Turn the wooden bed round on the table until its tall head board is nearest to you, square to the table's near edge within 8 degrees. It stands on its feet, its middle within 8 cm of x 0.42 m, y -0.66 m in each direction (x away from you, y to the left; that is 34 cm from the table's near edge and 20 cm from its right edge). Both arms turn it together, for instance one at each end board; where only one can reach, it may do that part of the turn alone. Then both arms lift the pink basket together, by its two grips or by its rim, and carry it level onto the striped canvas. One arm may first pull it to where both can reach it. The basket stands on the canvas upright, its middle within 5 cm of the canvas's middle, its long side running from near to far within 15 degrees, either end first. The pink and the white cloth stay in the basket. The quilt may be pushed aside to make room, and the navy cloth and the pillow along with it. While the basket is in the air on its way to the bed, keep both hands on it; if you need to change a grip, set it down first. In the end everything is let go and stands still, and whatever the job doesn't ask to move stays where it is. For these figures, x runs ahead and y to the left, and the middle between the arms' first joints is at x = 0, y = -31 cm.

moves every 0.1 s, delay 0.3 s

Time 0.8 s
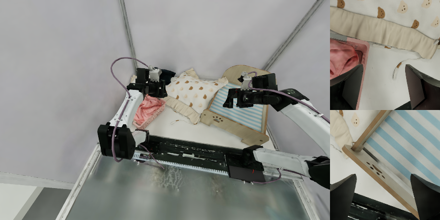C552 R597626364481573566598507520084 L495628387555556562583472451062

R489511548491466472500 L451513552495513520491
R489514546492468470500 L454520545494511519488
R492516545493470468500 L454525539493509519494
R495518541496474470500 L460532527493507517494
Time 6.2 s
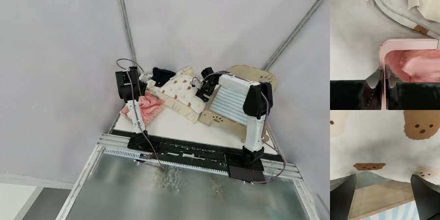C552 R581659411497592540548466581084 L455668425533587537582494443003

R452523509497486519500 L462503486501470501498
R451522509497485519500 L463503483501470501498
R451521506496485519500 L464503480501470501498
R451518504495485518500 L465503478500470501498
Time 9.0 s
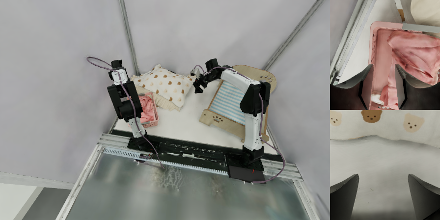C552 R565646422450576541542480588074 L437641402486585551594496533036

R595472463486547503492 L585497464485479495500
R594477462487546504489 L585499465485477495500
R593480463488545505494 L584503468485476495500
R593486469491543505492 L584506469484476494500
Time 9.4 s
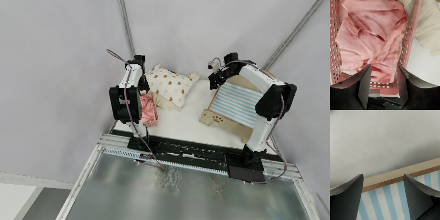C552 R593635416470580552575486565059 L467636395489592539593496536039

R593489475493542505500 L584506469485476494500
R593493481496540505495 L586503470486476494500
R592498485498539505500 L589502470486477492500
R592507489498538505500 L591502470485477491500
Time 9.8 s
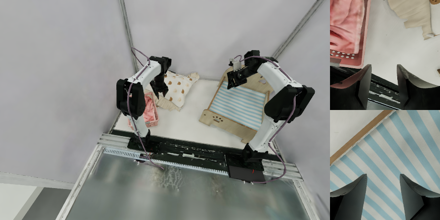C552 R623632408491585551596493528049 L497636386492597523589497546039

R592517491497538505500 L591503469484478491500
R590520492497537505495 L591503469484479490500
R588518492498536505495 L592503468484480490500
R580517491499531505500 L585505469485482491500
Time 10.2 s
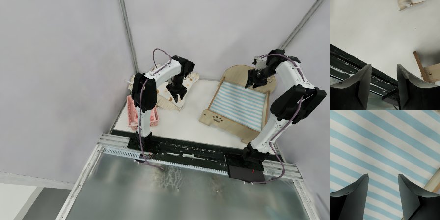C552 R653631406509585552599496490046 L527637380497599511581496559039

R572518490499526504500 L580506472487483493500
R554522487498518504500 L562509477489486495500
R541523487498512504500 L549510481491488497500
R525519489499507503500 L528509486493491500500
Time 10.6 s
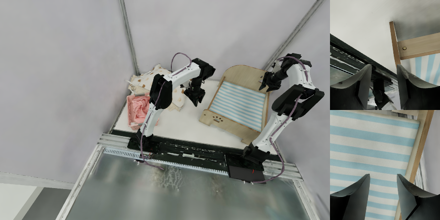C552 R681637405523586546591498458041 L557639372508600500572495569039

R516512493500504502500 L517506490495494501500
R509504497501503501500 L505504493496495501500
R507503498 L499502494497497502500
R505503499 L497501495497497502500
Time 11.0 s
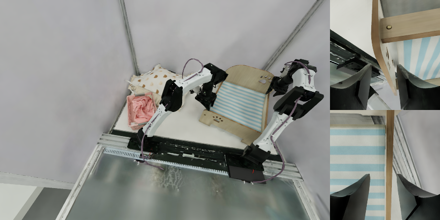C552 R695644402526588540585499447041 L574642368513599495567495574039

R505503499 L497501495498498502500
R505502499 L497501495498498502500
R505502499 L497501495498498502500
R504502499 L497501496
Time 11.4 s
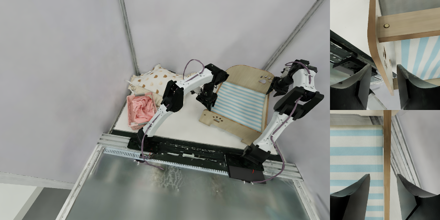C552 R695644402527588540585499447041 L575643368513599494565496576039

R503501499 L497501496
R502500500 L498501497
L498501498
L499501498
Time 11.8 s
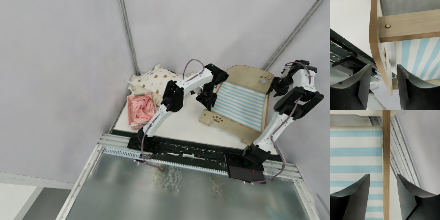C552 R696645402527588540584499446041 L575643367513599493564497577039

R498501500 L499501498
R498501500
R498501500 L501498499
L502496500
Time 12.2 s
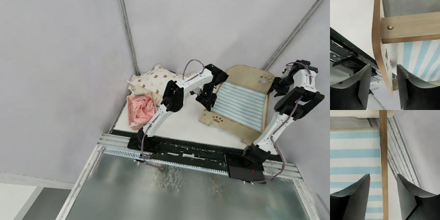C552 R697645402527587540584499445041 L574643367511599492563499578039

L501496501
L501496501
L501496501
R500507499 L504500499
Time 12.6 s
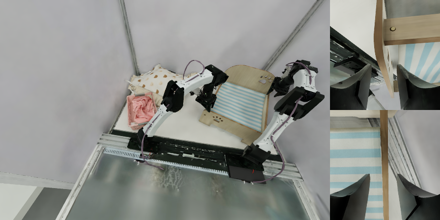C552 R697645402527587541584500445041 L574644366510599492563500577039

R500513498 L506505497
R500523498500499500500 L510514492500501499500
R501525499 L514521489501502499500
R503515501504498497500 L518523488
R506501504506498495500 L521523489502501497500
R507490506507498494500 L520518492502500497500
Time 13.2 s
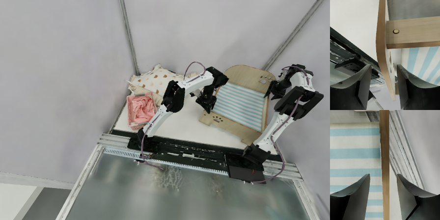C552 R695654400523590536584500445041 L574648364508599490564502577039

R507490505505498495500 L518514496502500497500
R506493504504498496500 L512511500
R505495503503498496500 L507511502
R504497501502498497460 L503511503500499500461
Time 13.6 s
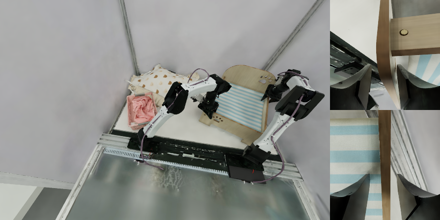C552 R695659400523590538584502445041 L579654359508599490566502575039

R503498501501499497460 L502511503500499501461
R503492498501502496473 L500505501501500502475
R498490498502505498490 L496499496502507504486
R494486495502508498490 L491492498504510505487
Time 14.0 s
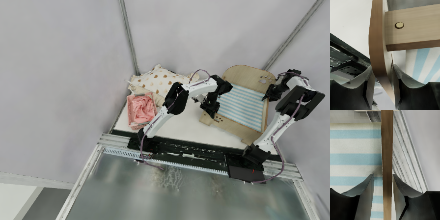C552 R696659401524588541584503446019 L581654360512599492564499577020

R490482493503512499489 L487486499505512506487
R484478489503517499490 L479481503507515507490
R479475485503520499490 L473477504508518508490
R475475480503522499490 L466478509510519508490
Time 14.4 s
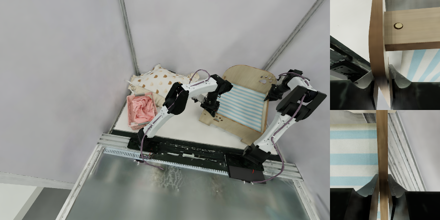C552 R697658401525587542583502445011 L581654361510599494561498579014

R474475478503523499490 L464479514512520508490
R474475476504524499490 L464480521514522507490
R473475473504525499490 L464477527516523507490
R474475470505526499490 L466477535519525507490
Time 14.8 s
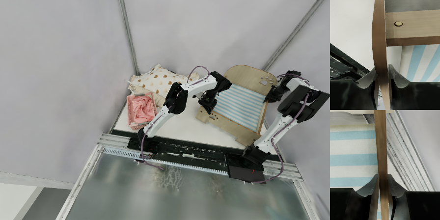C552 R693658396530587538577501436012 L574653367500600501565499576013

R477475468505527499490 L470477540520526507490
R481475466505528498490 L478478543522526507490
R484475464505529497490 L484478546523526507490
R486475462505530496490 L490478549524526507490
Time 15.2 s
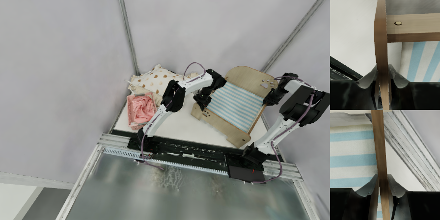C552 R686658387536588531565500424012 L564652375492599511574498567012

R487475461505531496490 L495478552525525506490
R487475461505531495490 L500478555525525505490
R487475462505531494490 L504479558526524505490
R485474463505532493490 L509479559526524504490
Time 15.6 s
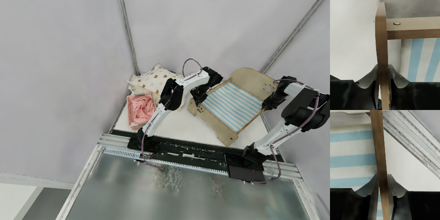C552 R680658376540589523550500413013 L558652386487596525585497553012

R485474463505532492490 L513480560527524504490
R484474464505532492490 L519481562527524504490
R483474465505532491490 L523481562526523503490
R481474465505532490490 L527482562526523502490
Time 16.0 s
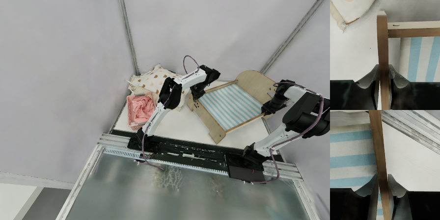C552 R673658365542590513531499405013 L555651398488591540593496537012

R480475466505532489490 L531482562525523501490
R478475467504531489490 L536483562525524500490
R477475468504531488490 L541483562525525499490
R477476469503531488490 L545484560525527497490
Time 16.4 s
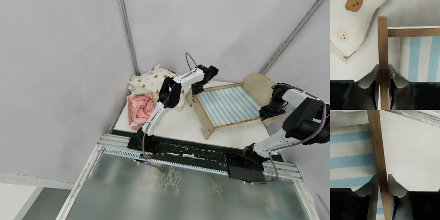C552 R664658355543590503509498400014 L556650411491583555598499518012

R476477470503530488490 L548484557524527497490
R477478471503528489490 L549485550523526496540
R478480472503527489490 L549486544521525496540
R484481475502523489490 L547487536519523495539
